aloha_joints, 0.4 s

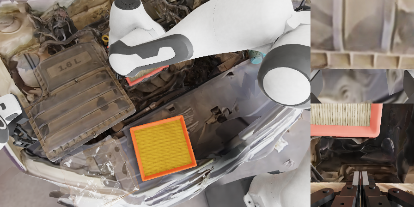R joints 15 34 25 -102 -4 139 61, 521 58 120, -4 22 -98, -93 -37 -4, 1. L joints 30 -16 -31 -165 -38 153 56, 367 393 119, 12 -15 -98, -92 -39 -5, 85. Camera 39 16 896, 39 -8 -92, -20 -98 0
[0.523, -0.281, -0.538, -2.873, -0.669, 2.665, 0.981, 1.00, 0.261, 0.591, 0.441, -1.779, -0.064, 2.422, 1.068, 0.02]

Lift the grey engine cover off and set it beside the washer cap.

[0.562, -0.197, -0.520, -2.863, -0.619, 2.686, 1.006, 1.00, 0.316, 0.683, 0.442, -1.698, -0.062, 2.406, 1.101, 0.00]
